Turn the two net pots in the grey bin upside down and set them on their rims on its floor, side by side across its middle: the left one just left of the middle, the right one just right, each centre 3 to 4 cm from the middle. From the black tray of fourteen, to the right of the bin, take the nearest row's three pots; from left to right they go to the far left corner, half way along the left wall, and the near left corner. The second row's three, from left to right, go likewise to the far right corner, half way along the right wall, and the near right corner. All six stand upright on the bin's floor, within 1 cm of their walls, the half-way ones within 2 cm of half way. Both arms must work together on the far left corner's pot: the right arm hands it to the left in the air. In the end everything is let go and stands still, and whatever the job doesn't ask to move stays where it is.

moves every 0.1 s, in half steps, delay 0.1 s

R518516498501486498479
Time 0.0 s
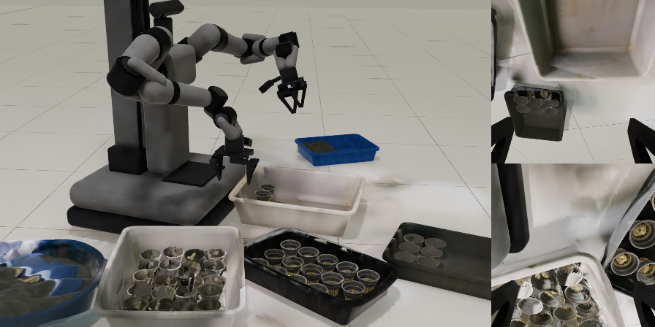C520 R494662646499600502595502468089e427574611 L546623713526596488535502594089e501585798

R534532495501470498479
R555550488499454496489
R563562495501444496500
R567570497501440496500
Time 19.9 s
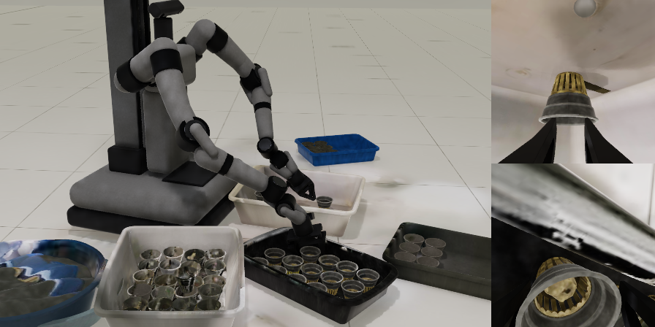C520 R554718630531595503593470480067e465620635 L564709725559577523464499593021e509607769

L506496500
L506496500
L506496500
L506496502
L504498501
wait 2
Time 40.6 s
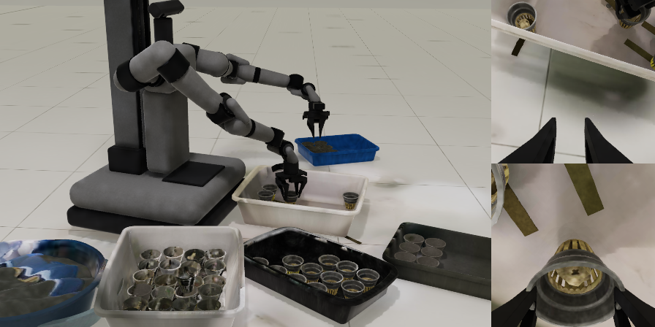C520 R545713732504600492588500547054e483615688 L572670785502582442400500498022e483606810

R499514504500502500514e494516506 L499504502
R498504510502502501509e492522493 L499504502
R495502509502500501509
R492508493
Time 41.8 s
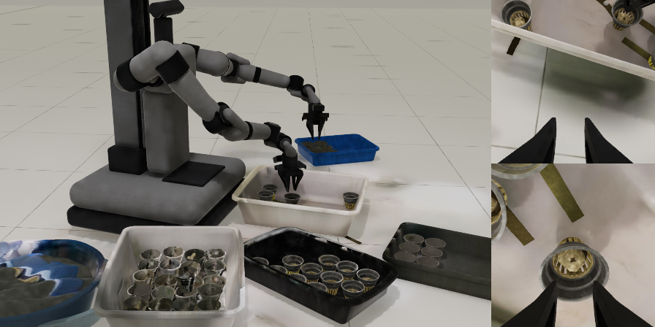C520 R545707735507600503594492533023e480622678 L571672785500582443400499498022e484605810

R475514480533554497500 L502496501
R479512482534554495500
R476512485534554495500
R475514482533554497500
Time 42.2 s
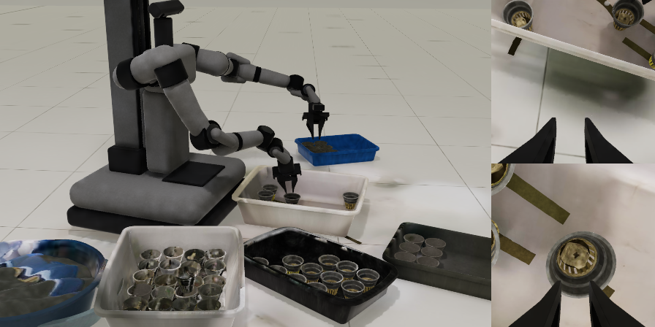C520 R543707732517596522598484493021e470633668 L572671785501582443400500498022e484605810

R472516483533554497500
R473514486535554498500
R470516489535554498500
R470514489535554498500
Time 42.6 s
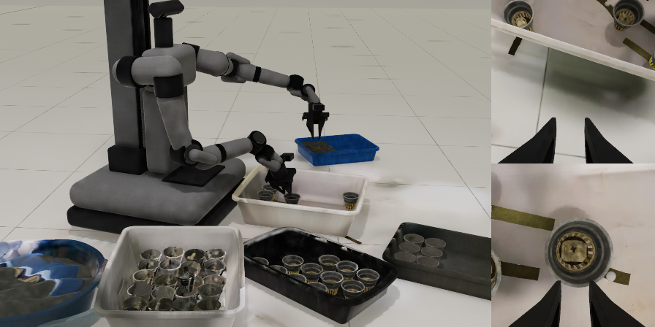C520 R541706729533587536587486453021e454646667 L572672785501582442400500498022e484605810

R469520493532550499500
R472524494532548499500
R478540501522530499500
R483532505508512501500e481506512 Le502492501
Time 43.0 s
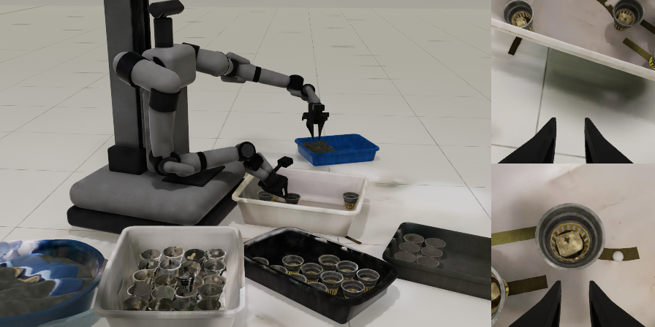C520 R538708727548578539567496426021e438654674 L572672785501582442400500498022e484605810

R490540505504504501500
R511538504
R505534504e515498505 Le500500500
R512522515
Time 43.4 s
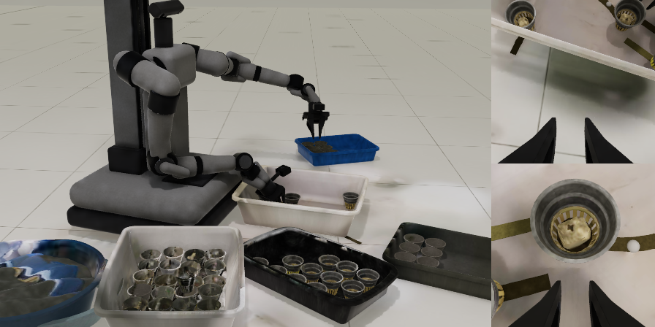C520 R536718727550577540563500422021e436655677 L572671785502582442400500497022e484604810

R516506510e523494502 Le500500500
R526504522
R522500515e530492505 Le500500500
R531494526
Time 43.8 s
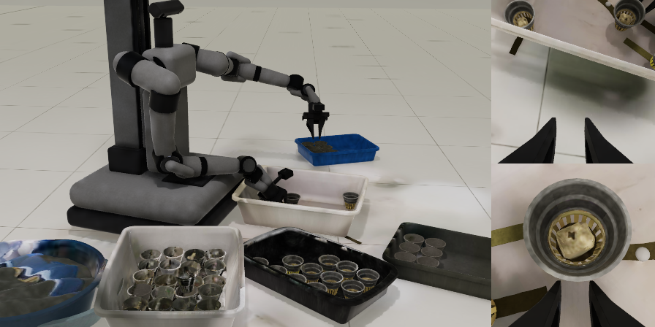C520 R539721730550577540563500422021e441653678 L572671785501582442400500498022e484604810

R544494531
R551494542
R554492539
R555490535
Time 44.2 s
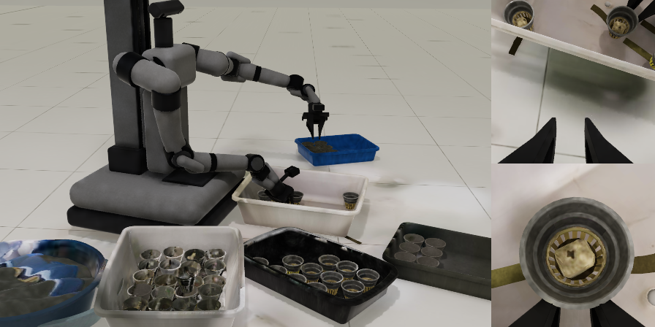C520 R546721737549577541563501423021e450650683 L572671785501582442400500498022e484604810

R545492529
R536490524
R527494518
R525496518
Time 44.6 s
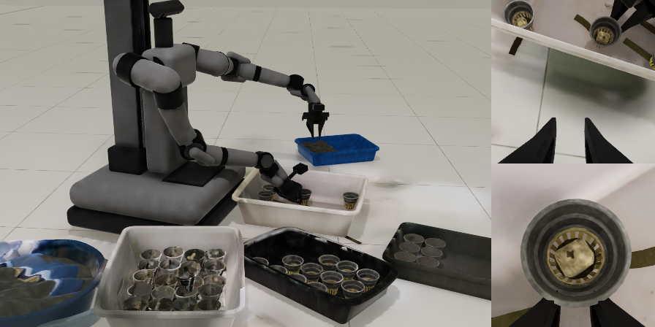C520 R553720742550577541563501422021e458645688 L572671785501582442400500498022e484604810

R522496515
R519492511
R516494510
R514498509
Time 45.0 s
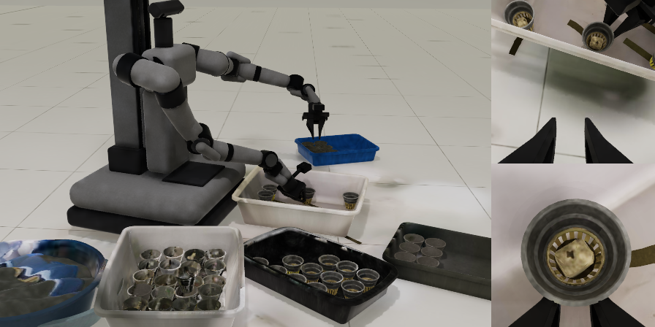C520 R557720745550577541563501422021e464641691 L572671785501582442400500498022e484604810

R511498506
R507494505
R504496499
hold
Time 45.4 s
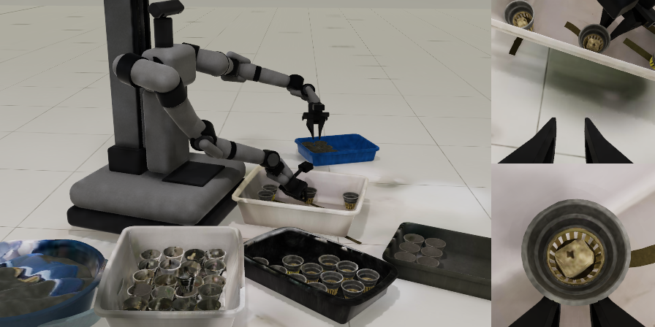C520 R558720746550577541563501422021e467639692 L572671785501582442400500498022e484604810

hold
R496500494
R490500492
R480502484
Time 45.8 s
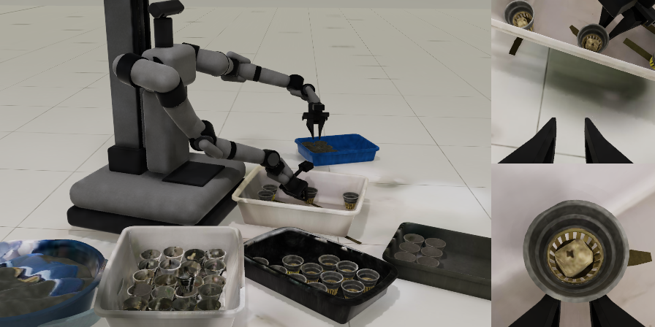C520 R559719745550576541563500422021e467639692 L572671785501582442400500498022e484604810

R468512482
R464494481
R466470483498498506500
R481428493496494505500
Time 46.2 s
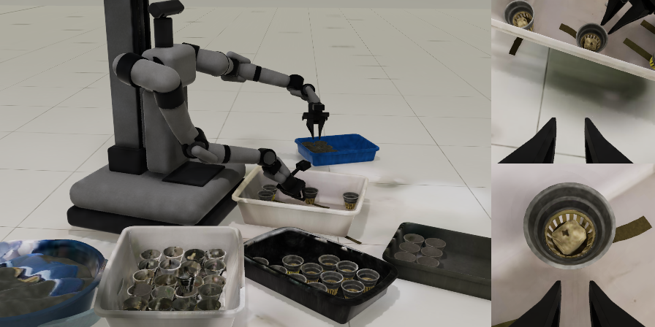C520 R555716741552577539562498422021e460644688 L572671785501582442400500498022e484604810

R488408498494492504500
R495390490490490503540
R494388475487488502540
R487420436482484504534
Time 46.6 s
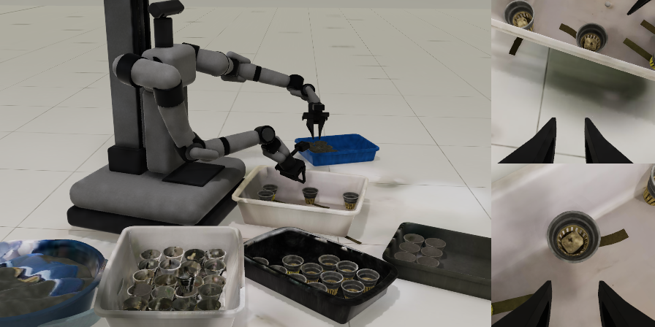C520 R554695740548580537566495425045e458645682 L572671785501582442400500498022e484604810

R482450404479480505514e527472391
R477492375476480508505e515468376
R479514365474482508500
R476522368476482506500
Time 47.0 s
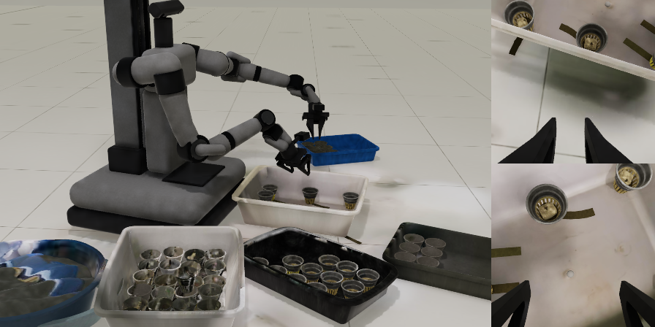C520 R552685721542585532575487436069e462640663 L572671785501582442400500498022e484604810

R472524371476480506500
R474522372476480506500
R478516373479482505500
R476516372479482505500
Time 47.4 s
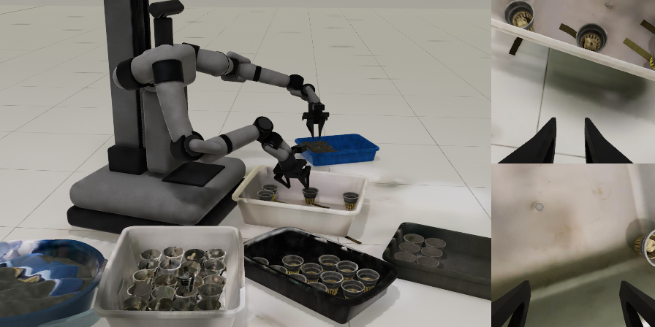C520 R548688697536591523583480449069e459632643 L572671785501582442400500498022e484604810

R472518371478482507500
R473518369478484507500
R474516372478484507500
R475516370478482507500
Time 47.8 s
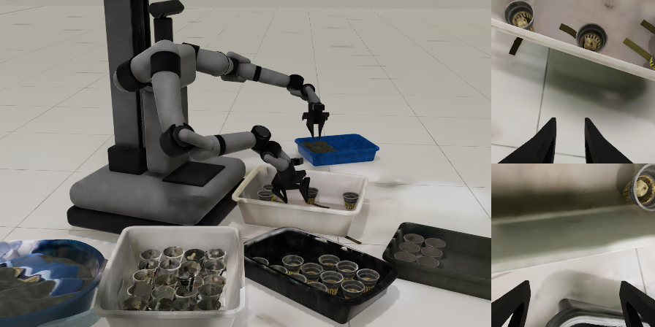C520 R544691672531594514590476463069e454622629 L572671785501582442400500498022e484604810

R476516368476482506500
R474518361476484508500
R473518365478484509500
R474516365476484506500
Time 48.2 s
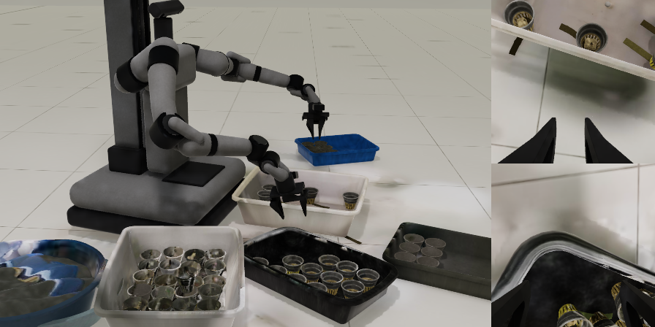C520 R540693649527596505595475479069e449612621 L572671785501582442400500498022e484604810

R474514365476486506500
R478518373479486505500
R482522381481488506500
R492534427488494504500
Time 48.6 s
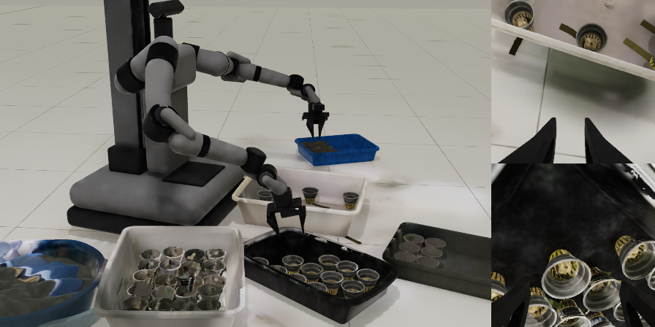C520 R536697625523597494597476494069e446607617 L572671785501582442400500498022e484604810

R501542468
R508526501
R505514517
R501504504
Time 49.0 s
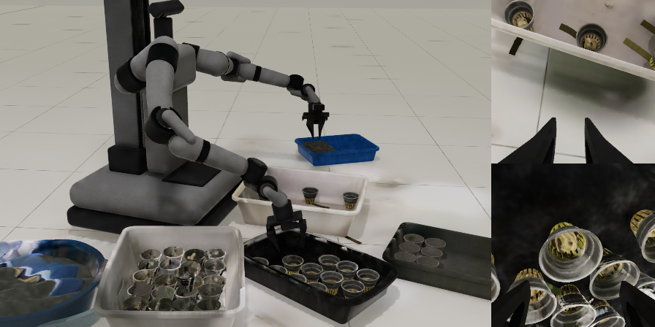C520 R536702617522597490597478496069e447608618 L572671785501582442400500498022e484604810

hold
hold
R503518497
R505534493
R503546492
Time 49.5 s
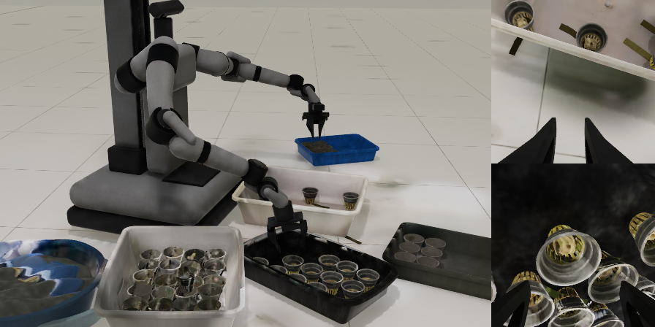C520 R537704616522597490597477497069e448610618 L572671785501582442400500498022e484604810

R503550497
R507544498
R510536502
R509532503
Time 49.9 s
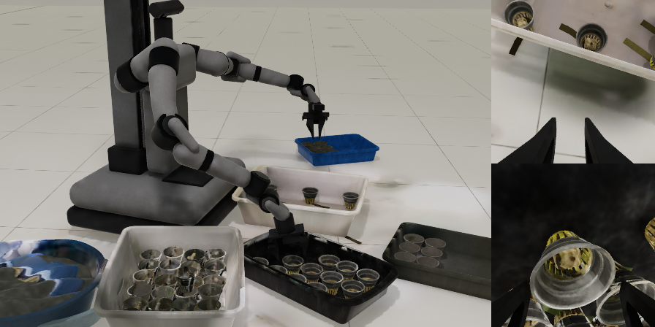C520 R537712614522597490597478497069e451614622 L572671785501582442400500498022e484604810

R507530505
R503522503
R501512503
R502506501501500498460
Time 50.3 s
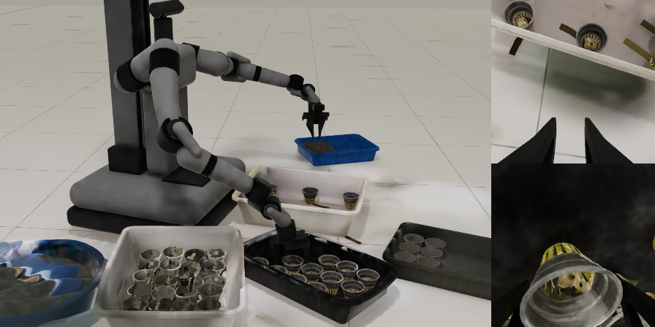C520 R539717614522597490597478497069e453617625 L572671785501582442400500498022e484604810

R502504501501500498460
R497504501500500500460
R497504501499500502460
R497486501499500502460
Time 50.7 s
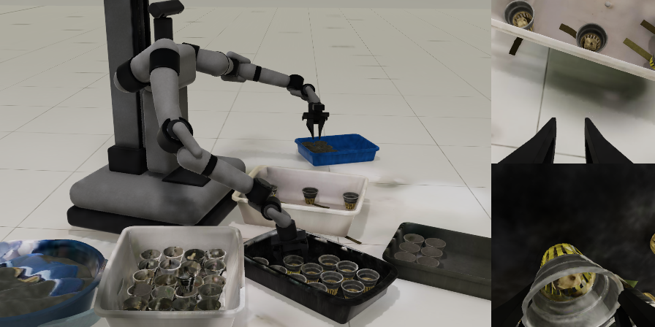C520 R539717614523597490597477497055e453617625 L572671785501582442400500498022e484604810

R497466501
R497438501
R497416486
R496406482
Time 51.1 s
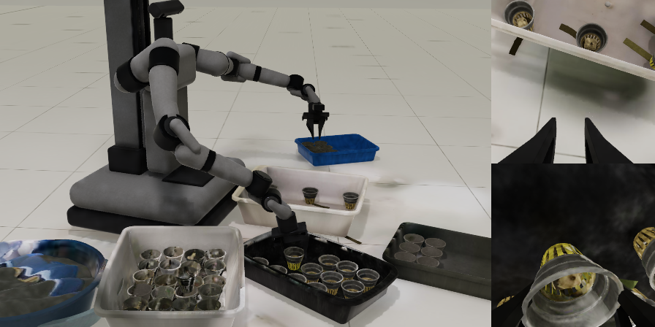C520 R540709617523597492597476498055e451614622 L572671785501582442400500498022e484604810

R493406485
R491428490
R491448490
R490478492
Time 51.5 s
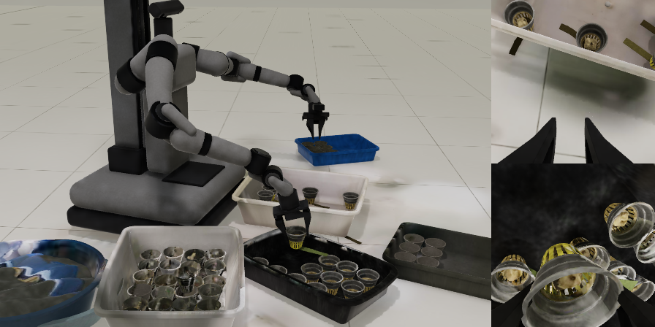C520 R540692615524597491597475498055e447604616 L572671785501582442400500498022e484604810

R491496497
R490504498
R490504498
R491504497
R491504497
R492504499
R492504497
R492504497
R492504497
R492504499
R492504499
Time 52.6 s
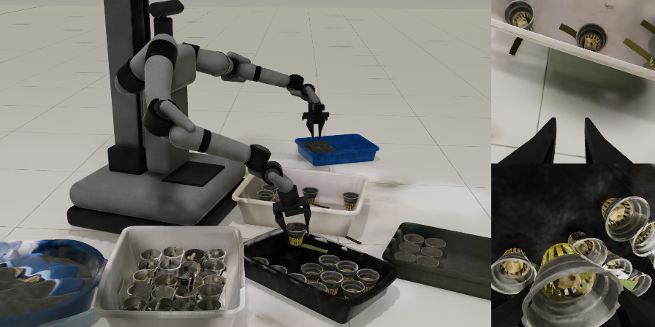C520 R540690615524597490597476498055e447602615 L572671785501582442400500498022e484604810

R492502497
R492504497
R492504497
R494504498
R494502498
R494502498
R494504498
R494504498
R494502498
R494502498
R496498522499504502490
R498494546499506502490
R507488587499506502490
